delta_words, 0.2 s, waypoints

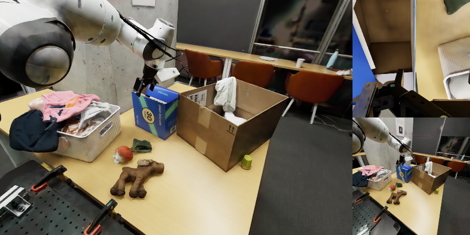R -138 368 810, -30 93 21, -58 0 -81, 89. Camera 635, 3 53 85, 100 -5 0

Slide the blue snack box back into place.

R down 3 near 1 tipaway 0
